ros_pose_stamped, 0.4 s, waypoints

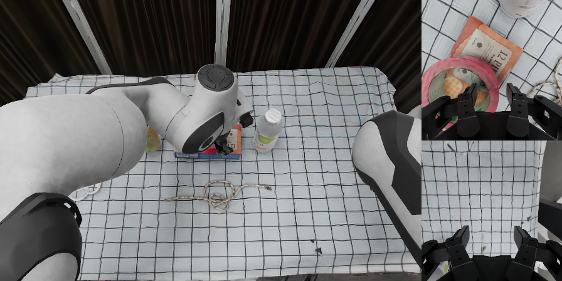R 412 -354 249, 0 0 -100, -100 -4 0, 63. L 534 -14 75, 1 0 -100, -84 -54 0, 43. Camera 194 -22 877, 40 3 -92, 4 -100 -1
right_pose: {position: {x: 0.4121, y: -0.3541, z: 0.2495}, orientation: {x: 0.722, y: -0.692, z: -0.002, w: 0.001}}
right_gripper: {position: 0.0627}
left_pose: {position: {x: 0.5338, y: -0.0140, z: 0.0749}, orientation: {x: -0.877, y: 0.480, z: -0.003, w: 0.000}}
left_gripper: {position: 0.0426}

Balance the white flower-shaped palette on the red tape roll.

right_pose: {position: {x: 0.4123, y: -0.3541, z: 0.2495}, orientation: {x: 0.722, y: -0.692, z: -0.002, w: 0.001}}
right_gripper: {position: 0.0630}
left_pose: {position: {x: 0.5291, y: -0.0074, z: 0.1338}, orientation: {x: -0.877, y: 0.480, z: 0.001, w: -0.002}}
left_gripper: {position: 0.0429}
